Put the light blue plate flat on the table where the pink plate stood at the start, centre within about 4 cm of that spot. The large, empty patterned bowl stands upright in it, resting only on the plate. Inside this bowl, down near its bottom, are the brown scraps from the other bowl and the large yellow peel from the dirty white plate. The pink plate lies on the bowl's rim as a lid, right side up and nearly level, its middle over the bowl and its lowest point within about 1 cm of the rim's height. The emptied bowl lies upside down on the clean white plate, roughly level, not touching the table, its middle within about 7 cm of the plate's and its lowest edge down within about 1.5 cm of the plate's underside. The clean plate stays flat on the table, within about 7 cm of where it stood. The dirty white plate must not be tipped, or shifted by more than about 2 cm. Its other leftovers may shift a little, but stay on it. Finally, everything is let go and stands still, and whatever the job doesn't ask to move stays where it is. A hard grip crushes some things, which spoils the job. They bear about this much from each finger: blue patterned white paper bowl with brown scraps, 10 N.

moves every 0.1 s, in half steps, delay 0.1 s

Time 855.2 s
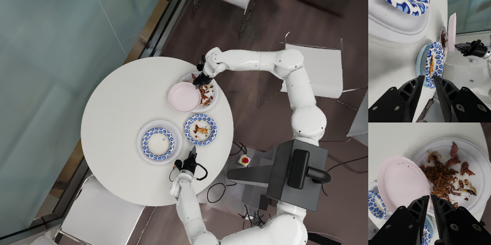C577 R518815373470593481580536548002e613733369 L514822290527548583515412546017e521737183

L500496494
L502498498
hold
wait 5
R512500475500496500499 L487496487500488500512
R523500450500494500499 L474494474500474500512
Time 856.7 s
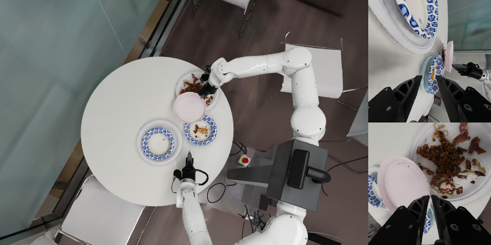C577 R526815355470593480576536554002e621730369 L505819281503549587502413549028e527734170

R534500430500492500499 L477494477502474498500
R534502430500490498499 L475496480502474500500e522508471
R536502430498490498499 L475498480500474500500e522510473
R536502432498492500499 L473496482500474498500
R534510436500492500499 L465496482500468498500
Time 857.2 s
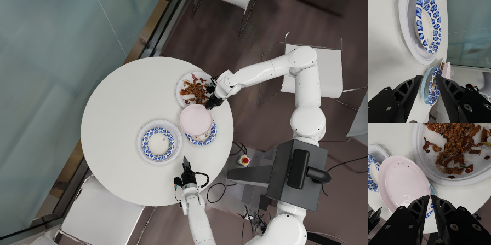C577 R534814339472593477572536559002e626729369 L498818276482548586490413547028e531735163

R532518436500492500499 L457498479500464500500
R519526459 L457500481500462500500
R509532483 L453502481500462498500
R504522500500500498518 L457502483502464498500e516526493
R504510502500500498518 L459500483500466500500e516532495
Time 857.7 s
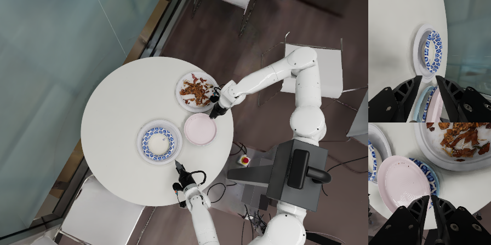C577 R538820330473593476570536562006e627728369 L485818270454548575475412542028e533737160

R508480507500500500513 L479502491500480498500
R515456513 L494498500
R524442525
R530446528
R530456528 Le510514495
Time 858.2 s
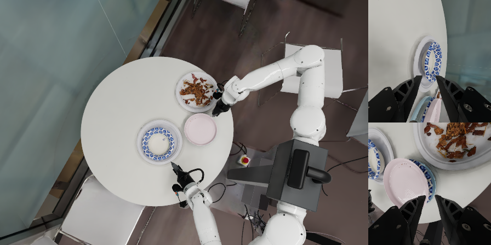C577 R542812334473593476570536562018e632725368 L482818269448549570471413539028e535740160

R517470517 Le512516493
R517478515
R519482515
R517484517
R511486511
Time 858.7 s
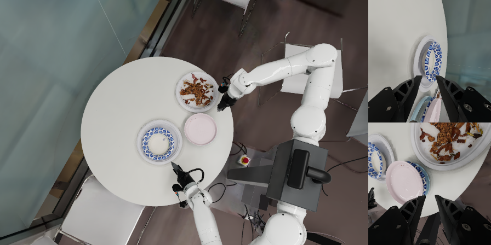C577 R548805339473593476570536562018e640719367 L482818269448549570471413539028e536742159

R509488509
R508488507
R508490507 Le510512495
R508490507 Le512512495
R508490507
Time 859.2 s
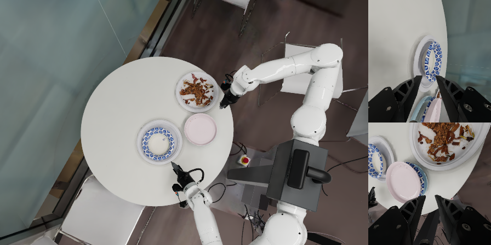C577 R550803342473593476570536562018e643717366 L482818269448549570471413539028e537743159

R504492504
R500496500
hold
hold
hold
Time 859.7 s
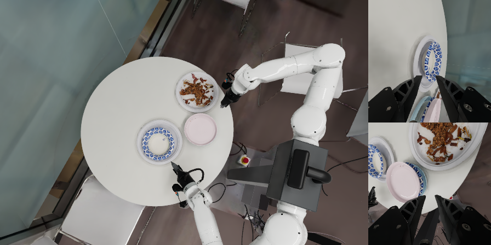C577 R551802342473593477570536562018e644717365 L482818269448549570471413539028e538743159

hold
hold
L485514517
L470528532
L476522526
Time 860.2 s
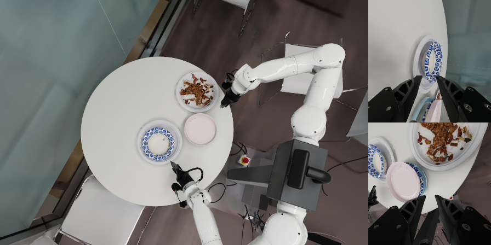C577 R551802342473593476570536562018e644717365 L480821272449549571471413539028e537745161

L477518517
L477518521e499528522
L480516525e502530524
L481516515
L487510513
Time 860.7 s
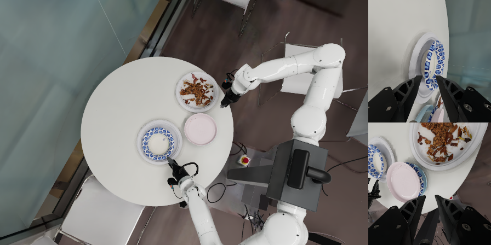C577 R551802342473593476570536562018e645717365 L475825277448549570471413539028e535751167

L489508511500500502492
L491508511500500502492
L491508511500500500495
L493508510
L491506511
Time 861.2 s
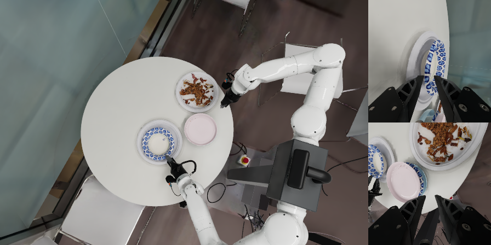C577 R551802342473593476570536562018e645717365 L473827280448549570471413540021e534753171

L491504509e504514508
L494502506502498500488e506512504
L498502500502498500488
L500500500500500500494
hold
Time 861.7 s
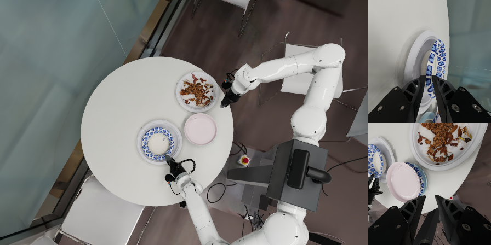C577 R551802342473593476570536562018e645717365 L472828281448548571471412539010e535754172

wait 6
L498482502
L496466504
L495446508
L493436508
L495456508
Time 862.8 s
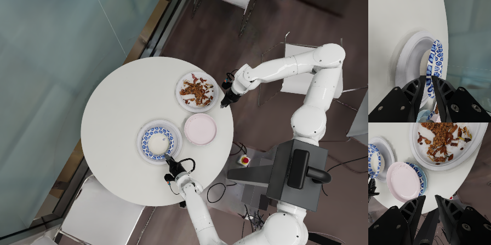C577 R551802342473593476570536562018e645717365 L472821282449549570471413540009e534752170

L496480504e506504496
Le508510497
hold
hold
hold
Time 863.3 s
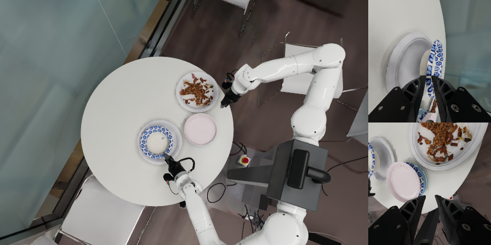C577 R551802342473593476570536562018e645717365 L471817282448549570471413539009e535752169

hold
L498486506508500505500
L497474512519502513500
L497466514525504518500
L495464512529504520500
L495460516531502520500
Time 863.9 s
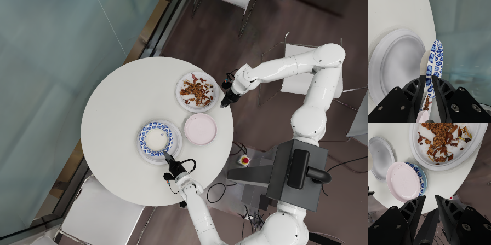C577 R551802342473593476570536562018e645717365 L471809286446528579484404523009e536754169

L495460514529502520500
L495466512525502518500
L493474508521502515500
L494488504500502526500
L496500500478502539500e502504504
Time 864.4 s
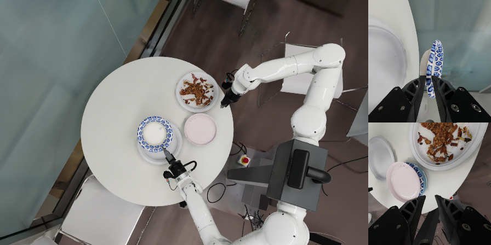C577 R551802342473593476570536562018e645717365 L470801289445504584500400505009e537759172

L498502498460502563500e496496500
L496502498449502579500
L498502498441502586500
L496502496440502590500
L500500500440504592500
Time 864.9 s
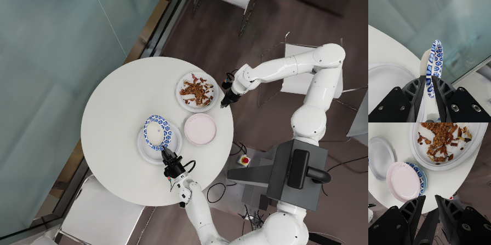C577 R551802342473593476570536562018e645717365 L469801289445503583565439546009e534755174

L500500500440504592500e482476507
L500500502440504590500e486482505
L500500500438504592500
L500496500438504596500
L500496502440504594500
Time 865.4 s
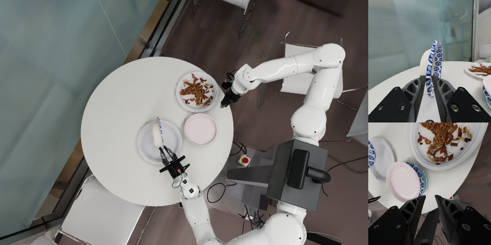C577 R551802342473593476570536562018e645717365 L469801289445504583581526553009e529749175

L502500502442504590500
L502498502442504590500e496494502
L502498502443504584500e498496500
L500498498449502579500
L500496498462504561500
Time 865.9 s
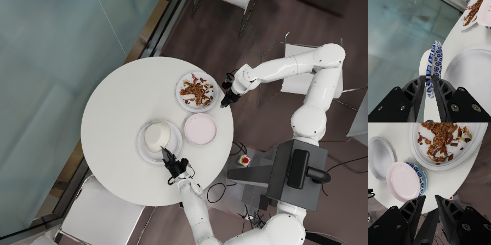C577 R551802342473593476570536562018e645717365 L469801289445504583528595514009e527746177

L502500502471504544500
L500526502481502521500
L502554504490502501500
L500566500492500495500
L498560496492498495500
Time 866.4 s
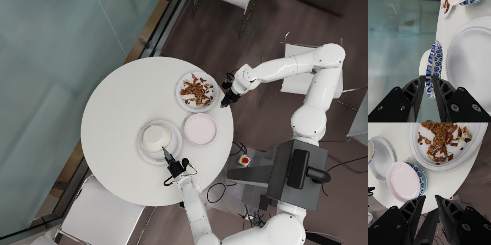C577 R551802342473593476570536562018e645717365 L470809289445507583504600494009e525745180

L500536498e508522505
L502520494494500496513e507508492
L503512490492500495513
L503508490485500491521
L506506494481500487514
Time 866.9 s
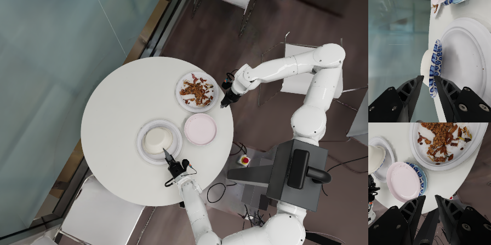C577 R551802342473593476570536562018e645717365 L470815288446516582509599487024e526747181

L504502496479500485521
L504504500477500485514
L500504502477500485518
L500508502477500485512
L500514498479500485507
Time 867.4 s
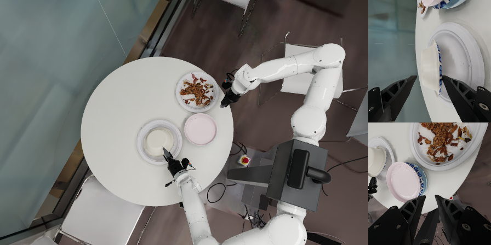C577 R551802342473593476570536562018e645717365 L471818287449540576522592467054e523739179

L502516500483502489500
L502514502485502491500
L500508500492500495500
L498506500494500496500
L500514498490500493500
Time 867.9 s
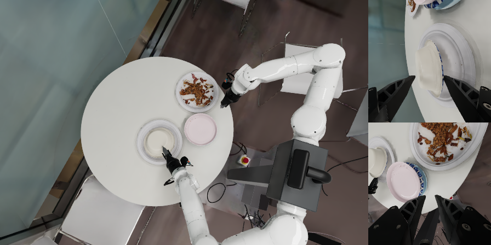C577 R551802342473593476570536562018e645717365 L472822286454554570530584455058e521735181

L498514500488500493500
L496512500488500493500
L496508498494500496500
L496500500
hold
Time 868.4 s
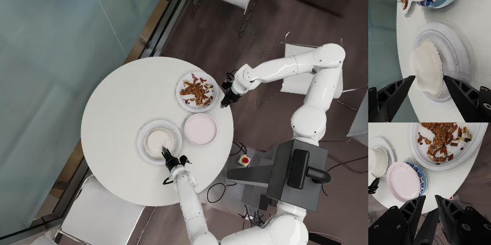C577 R551802342473593476570536562018e645717365 L472824286457562566534579449058e520733183

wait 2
L507496486
L516490473
L524478464
L528468466
L533444456
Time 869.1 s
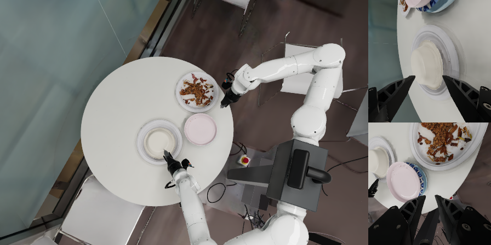C577 R551802342473593476570536562018e645717365 L475820280456561566534579449058e523729175

L541424445
L539418449
L539426455
L525456476e531490456
L510484495e513504483
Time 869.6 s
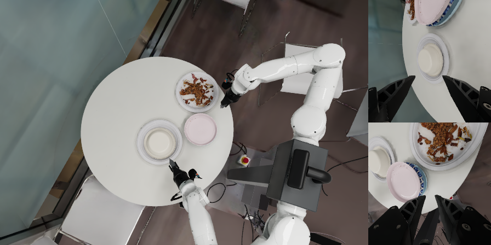C577 R551802342473593476570536562018e645717365 L483804267456562566534579448058e530721161

L504498504
hold
hold
hold
hold
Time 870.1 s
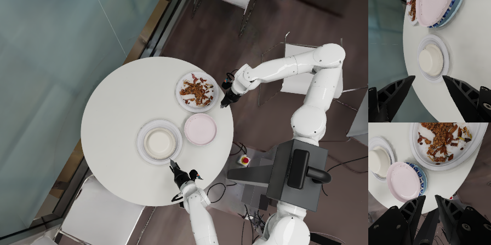C577 R551802342473593476570536562018e645717365 L483804268457561566534579449058e532722159

hold
hold
hold
hold
hold
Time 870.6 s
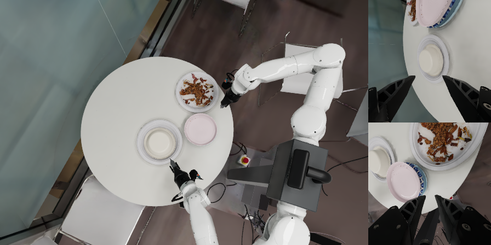C577 R551802342473593476570536562018e645717365 L484804268457561566534579449058e532722159

hold
hold
hold
hold
hold
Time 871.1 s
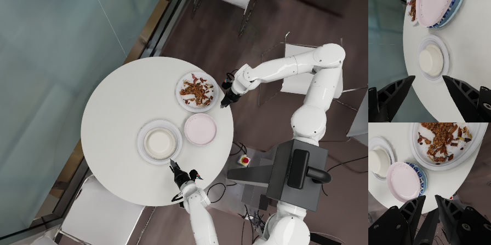C577 R551802342473593476570536562018e645717365 L484804268457561566534579449058e532722159

done
